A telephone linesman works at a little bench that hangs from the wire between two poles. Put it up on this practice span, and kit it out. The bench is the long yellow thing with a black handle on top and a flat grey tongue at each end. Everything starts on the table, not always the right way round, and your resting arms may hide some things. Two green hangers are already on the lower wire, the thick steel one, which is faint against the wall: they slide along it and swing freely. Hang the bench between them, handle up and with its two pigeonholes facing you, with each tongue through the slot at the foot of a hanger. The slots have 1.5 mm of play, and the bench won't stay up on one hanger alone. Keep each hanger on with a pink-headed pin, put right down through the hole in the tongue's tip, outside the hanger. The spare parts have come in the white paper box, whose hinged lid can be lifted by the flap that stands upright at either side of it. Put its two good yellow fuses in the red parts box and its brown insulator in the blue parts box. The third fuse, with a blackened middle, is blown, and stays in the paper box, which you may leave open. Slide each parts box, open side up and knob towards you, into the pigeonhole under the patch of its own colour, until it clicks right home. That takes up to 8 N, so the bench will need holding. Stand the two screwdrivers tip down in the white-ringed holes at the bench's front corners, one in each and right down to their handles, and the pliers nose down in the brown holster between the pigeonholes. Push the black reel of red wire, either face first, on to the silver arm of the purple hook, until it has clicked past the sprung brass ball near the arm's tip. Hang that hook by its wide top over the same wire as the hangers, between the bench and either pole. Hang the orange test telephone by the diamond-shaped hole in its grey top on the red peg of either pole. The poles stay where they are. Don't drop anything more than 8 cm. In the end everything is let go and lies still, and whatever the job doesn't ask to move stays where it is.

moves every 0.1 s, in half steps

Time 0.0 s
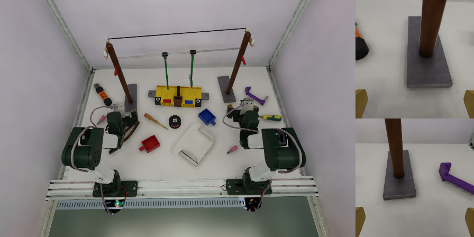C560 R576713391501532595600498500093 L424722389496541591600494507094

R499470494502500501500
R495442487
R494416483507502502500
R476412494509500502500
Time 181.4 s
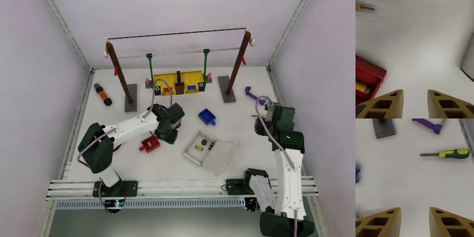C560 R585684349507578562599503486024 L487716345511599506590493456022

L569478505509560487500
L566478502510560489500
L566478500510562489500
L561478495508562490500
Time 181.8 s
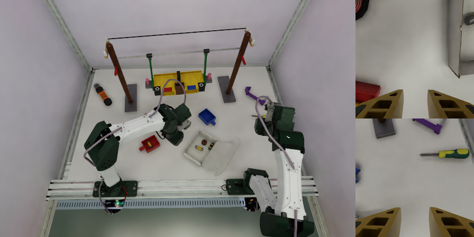C560 R585684349507578562599503486024 L495716344513599505574493433022

L558478493504562493500
L558480493504562493500
L558480493504562493500
L555480488504562493500
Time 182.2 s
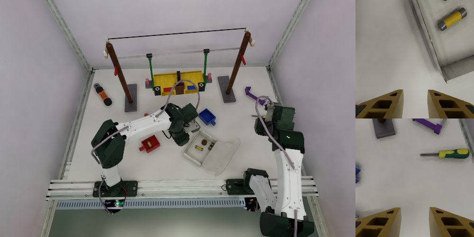C560 R585684349507578562599503486024 L502715343516599503552494415022

L555480488504562493500
L555480488504562493500
L555480488504564493500
L555482488502564493500
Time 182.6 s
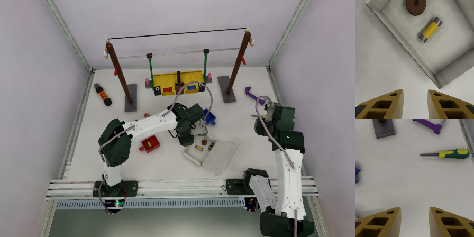C560 R585684349507578562599503486024 L509715342518598500525496403022

L554482486502564493500
L554482484502562493500
L553482482502562493500
L553482482502562493500
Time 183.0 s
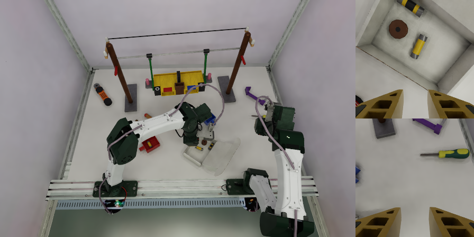C560 R585684349507578562599503486024 L516714340519598497497498400022

L551482483502564493500
L548486488502562493500
L545488491503560495500
L531502490500546498500
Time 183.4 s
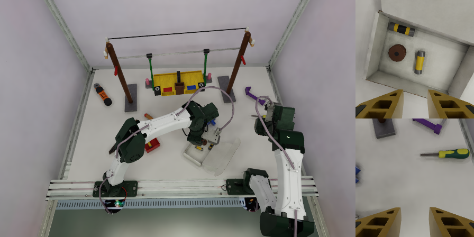C560 R585684349507578562599503486024 L523714340520598495470501405022

L517512487498530499500
L506518484496520499500
L504518484496512499500
L504522484494510500500
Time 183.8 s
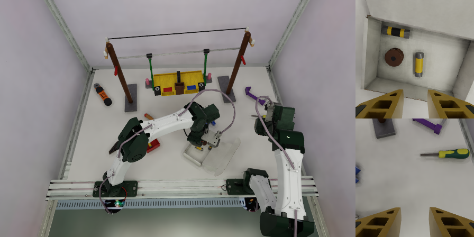C560 R585684349507578562599503486024 L522717339517598493462500408022

L509520487495508497500
L512518489495506497500
L512522489495506497500
L514520490495506497500
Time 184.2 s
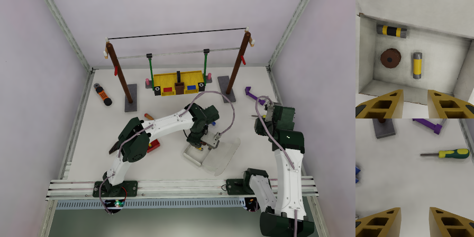C560 R585684349507578562599503486024 L522719339516598493461500408022

L512516489495506497500
L514510490497504495500
L512506491497504495500
L514502490497504495500
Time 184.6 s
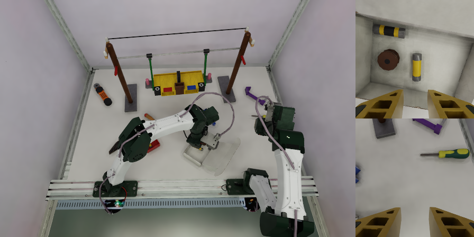C560 R585684349507578562599503486024 L522721339516598492460499408022

L514500490497504495500
L514498490497504495500
L514498490497504495500
L514500488497504495500
L512498491497504495500
L512500489497504495500
L512498489495504495500
L512498489495504495500
L512498491497504495500
L512498491497504495500
L512498491497504497500
L512498491497504497500
L512498491497504497500
L512498491497504497500
L512498491497504497500
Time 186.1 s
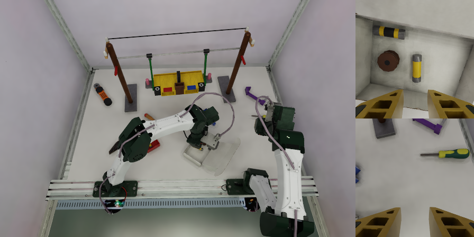C560 R585684349507578562599503486024 L522721339516598492460499408022

L512498491497504497500
L511496493
L508494498
L507492502
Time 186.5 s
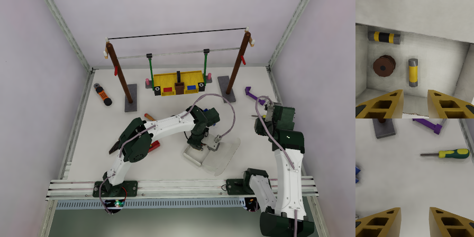C560 R585684349507578562599503486024 L523722337516598490458498409022

L505492503
L505492505
L502514501500498498500
L500532500
L495546497498498500500
L493552496
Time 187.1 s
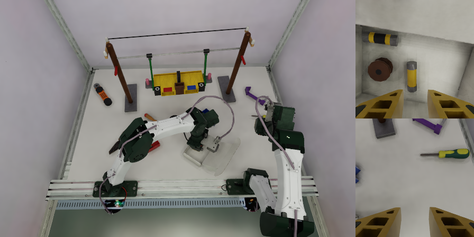C560 R585684349507578562599503486024 L522726337516598490458497409022

L498544500
L500536502
L500528502
L503524503
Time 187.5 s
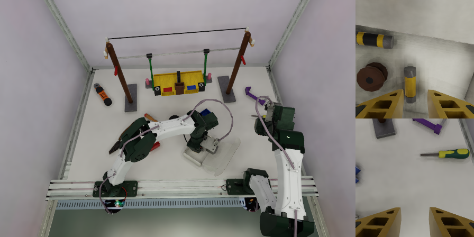C560 R585684349507578562599503486024 L522730337516598490458497409022

L503524503
L503526503501498498500
L503526503
L503520503
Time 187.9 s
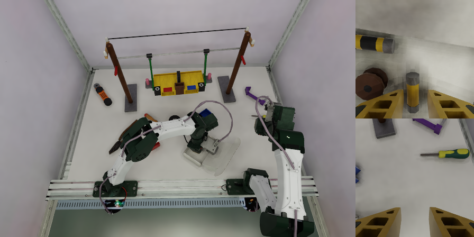C560 R585684349507578562599503486024 L523733337517598490458498409022

L503514503
L499510502
L498508500
L496508499
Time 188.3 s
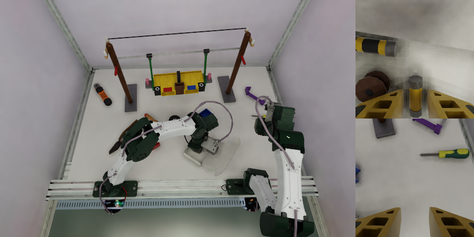C560 R585684349507578562599503486024 L524734338518598490458499409022

L496508499
L496508499
L496508499
L494508500
L494508500
L494508500
L494508500
L494508500
L496506499
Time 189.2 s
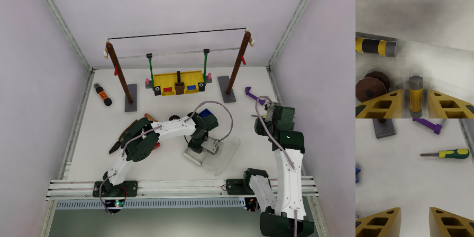C560 R585684349507578562599503486024 L524734338518598491458499409022

L496506499
L496506499
L496506499
L496506499
L496506499
L496504499
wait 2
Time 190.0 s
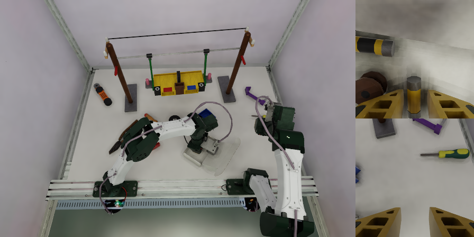C560 R585684349507578562599503486024 L524734337517598490458498409022

hold
L498500500500498500477
L498500500500498500477
L498500500500498500490
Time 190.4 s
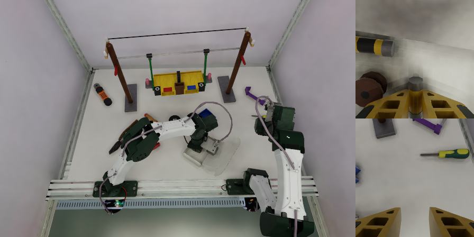C560 R585684349507578562599503486024 L524735337518598490458498409011

L498500500500498500490
L498500500500498500490
L500450502501498498490
L503400503502498493490
L499354504504496493490
L499314504506494490490
L494342501506494490490
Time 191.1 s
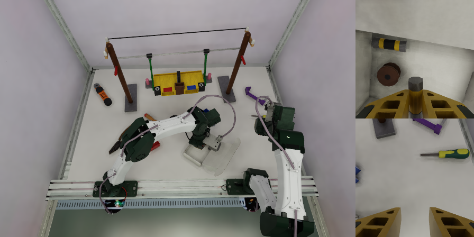C560 R585684349507578562599503486024 L526721339520598492459501409011

L462388504504480499490
L430438508501468510490
L431460513500454508490
L440464524504446501490
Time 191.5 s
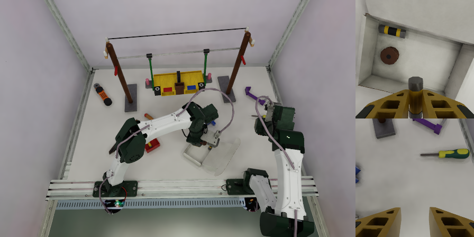C560 R585684349507578562599503486024 L520715338518598492470497405011

L447462528509440496490
L456456530512438491490
L463456532514436490490
L463458534514436490490
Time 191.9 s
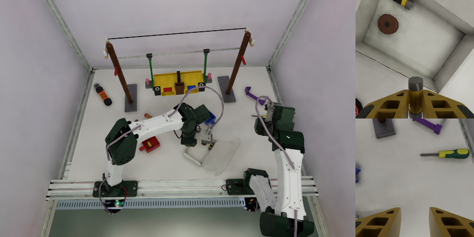C560 R585684349507578562599503486024 L513715339518598496497496400011

L461462535514434490490
L459464533514434490490
L459462533514434490490
L461460535514434490490
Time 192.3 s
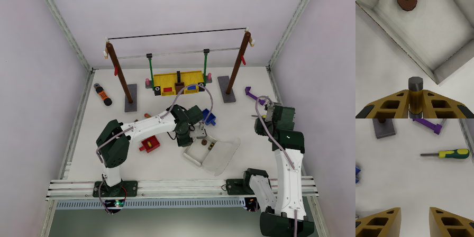C560 R585684349507578562599503486024 L507715340518598501526496403011

L459462535514434490490
L457464534515434492490
L455466532515434492490
L457464534515434492490
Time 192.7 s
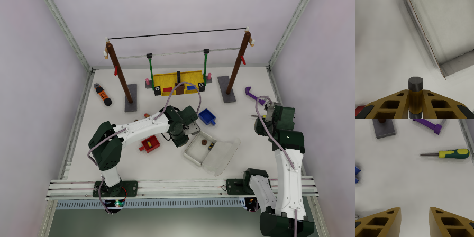C560 R585684349507578562599503486024 L500715342516598506552497415011

L455464534515434492490
L455466534515434492490
L452468531515436494490
L450468529514436497490
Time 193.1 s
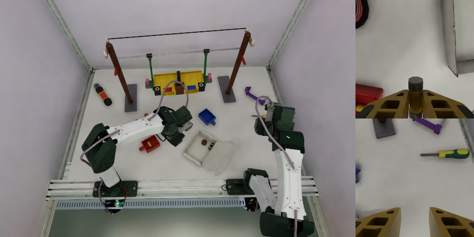C560 R585684349507578562599503486024 L494715343514598511574497433011

L445468526514436498490
L438470522513434501490
L435472521513434501490
L439472522513434501490
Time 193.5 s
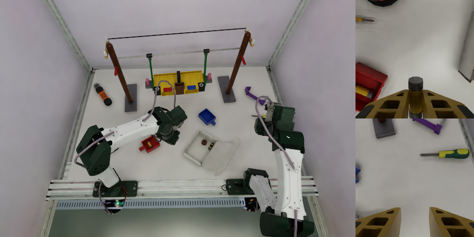C560 R585684349507578562599503486024 L488715345510598515590497457011

L437472520513434501490
L437474520511436503490
L435474519511436503490
L434474517511436503490
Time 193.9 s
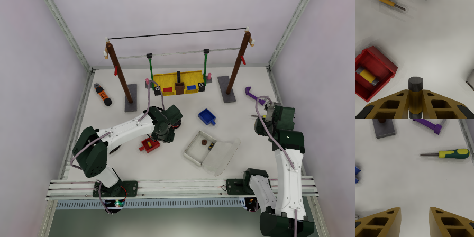C560 R585684349507578562599503486024 L482715347506598517598498481011

L432474515511436503490
L431474513511436503490
L433474513509436504490
L435478511508436506490
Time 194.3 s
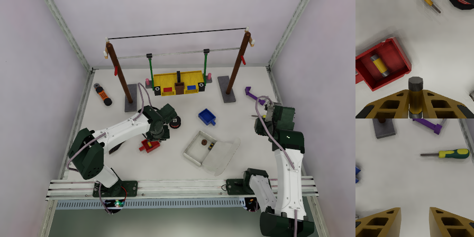C560 R585684349507578562599503486024 L474715348500599517599497513011

L436482508506436507490
L433484505506436507490
L433486503506438509490
L435484502506438509490
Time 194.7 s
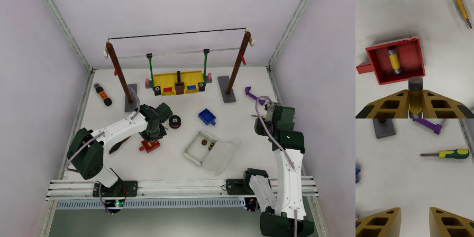C560 R585684349507578562599503486024 L467716349495599514591499541011

L450490507508454508490
L463494509510470508490
L471496509510482508490
L479496516512488505490
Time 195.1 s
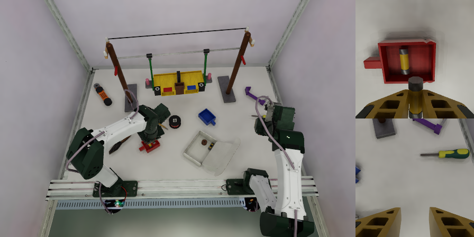C560 R585684349507578562599503486024 L464718348492599511585501553011

L483498521514492505490
L485500522516492504490
L485502522516494504490
L485498522514494505490
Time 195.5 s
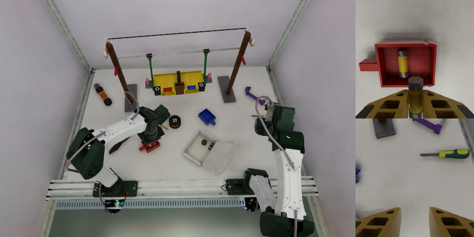C560 R585684349507578562599503486024 L464720348493599512584499554011

L485492522514494505490
L485488520512494505490
L482488519512494505490
L482488517510494508490
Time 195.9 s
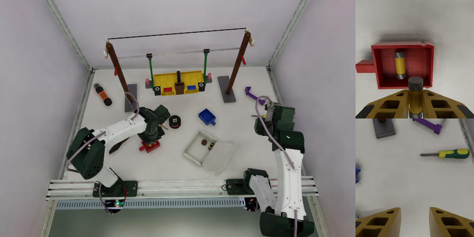C560 R585684349507578562599503486024 L465720349494599513584498554011

L482488517510494508490
L482488517510494508490
L482488517510496508490
L482488517510496508490
L482488517510496508490
L482488517510496508490
L482488517510496508490
L483488515510496506490
L488490511507496504490
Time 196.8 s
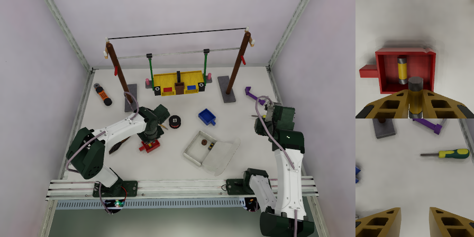C560 R585684349507578562599503486024 L463720350491598515583499555011

L493490506505498503490
L497490505
L497490503
L499490502
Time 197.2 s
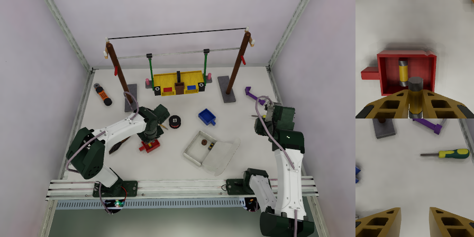C560 R585684349507578562599503486024 L462720350490598517583499556011

L499490502
L499490502
L499490502
L499490502
L499490502
L499490502
L500492502
L500492500
L500512502
L503528503501498498490
L505540503
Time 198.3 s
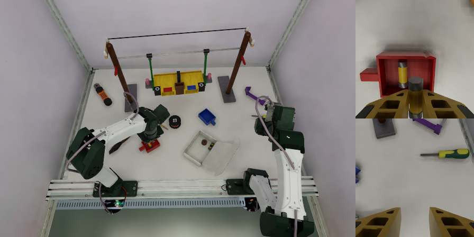C560 R585684349507578562599503486024 L462720351490598517583499556011

L502548501
L502546501
L505544503
L502540501
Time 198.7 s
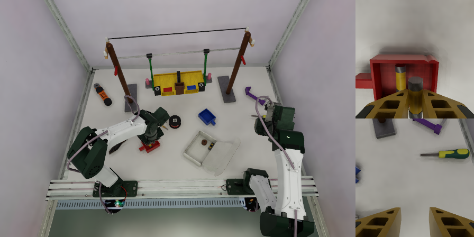C560 R585684349507578562599503486024 L462725351490598518582498557011

L502538500
L500538498
L499538496
L499538496
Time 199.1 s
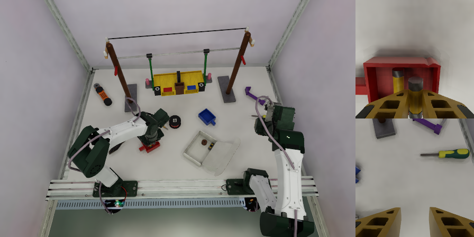C560 R585684349507578562599503486024 L462728351491598519582497557011

L499532496
L500526498
L499522496
L499520496
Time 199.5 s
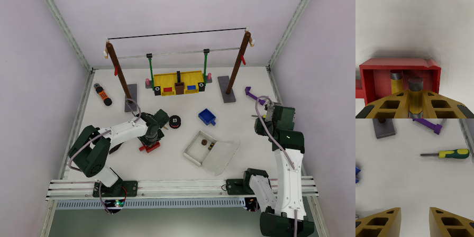C560 R585684349507578562599503486024 L463729351491598519582496557011

L497520495
L497520495
L497520495
L497522495
L497520495
L497518495
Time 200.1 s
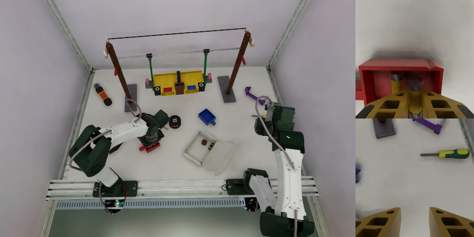C560 R585684349507578562599503486024 L462730351491598519582497557011

L499514496
L499514496
L499514496
L499514496
L499514496
L499514496
L499514496
L497512497
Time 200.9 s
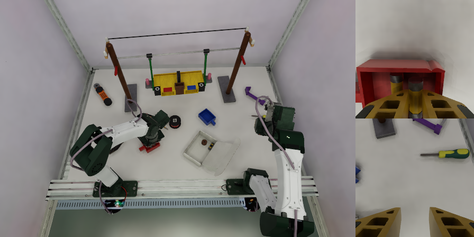C560 R585684349507578562599503486024 L462731351490598518582498557011

L499506496
hold
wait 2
R476516494491506504500 L500500500500498500514
R450532490479512507500 L500500500500498500512
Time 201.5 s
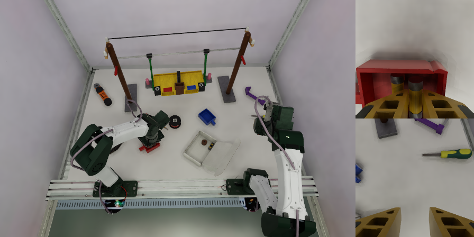C560 R582684350504579561599504488024 L462731351490598518582498557017

R440542484473516509500 L500500500500500500510
R453548479469528506505 L502470500501500498500
R467542475470538504505 L502440501503502497500
R467538477469540502500 L503412503505502497500
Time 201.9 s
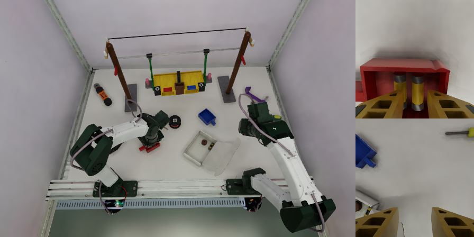C560 R569692349501588548599508485029 L462730350489598517582499557022

R479526481477536500500 L508406506507502494500
R474526480476536502500 L504406501509510494500
R465532476474534503500 L496416491508520498500
R453530477472530503500 L493420487508526500500
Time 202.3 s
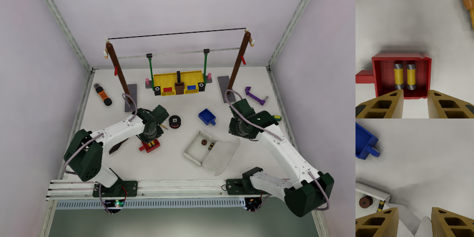C560 R561698349502594535596508473029 L463719351493597521583494555022

R448536476468532502505 L493440489512534499500
R447538477466534503505 L492466492516538498500
R448536474466532505500 L491486490516538500500
R442536476467530506500 L490496492516538500500
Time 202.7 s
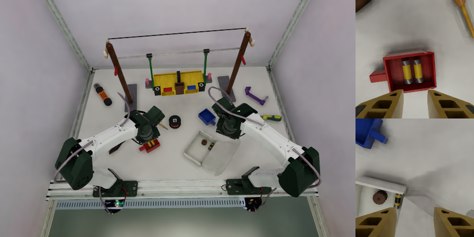C560 R550705349502597522592507462033 L460716349496597526590492543022

R438534477467530508500 L497490503518538497500
R432536478465528509500 L502482510521538495500
R451526477471524507500 L505480511519532493500
R452530481473524507500 L508480506520536491500
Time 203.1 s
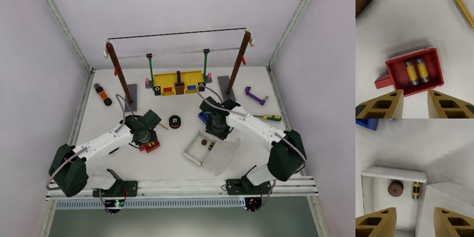C560 R539711349499600509587505451033 L459716348501595531595490529022

R445532485471524507500 L509482504522542490500
R451528488475520506500 L511484501518538489500
R462546497483514506500 L512480505522544488500
R474556505493510506500 L514480507524550488500
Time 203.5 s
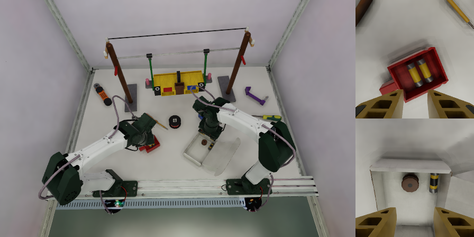C560 R532716350495600502583506444033 L458716347507593537598487513022

R486548503496506501500 L511480501528556487505
R498540492493504498500 L515476502530560486505
R506522484491502496500 L517476504531562486500
R510516481490502494500 L519476503532564488500
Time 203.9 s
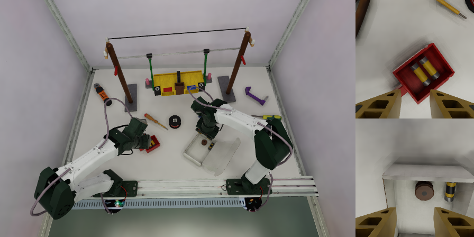C560 R529719353492600505582510443033 L456716345518588543598485490027

R514516476488502493500 L521474503532564488500
R514516476488502493500 L521472503534566487500
R514516476488502493500 L521470503534568487500
R516516475488502493500 L521470501536568487500
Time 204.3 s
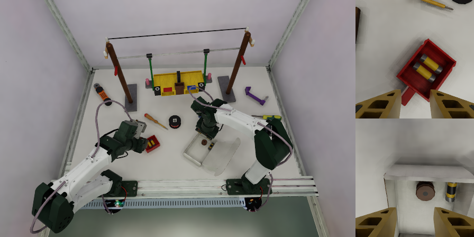C560 R529719353492600505582510443033 L453716344530584546593486466027

R516516475488502493500 L524470498536570489505
R516516475487502491500 L524470496538572488505
R516516475487502491500 L522474490534572489500
R516516475487502491500 L521478484532572488500
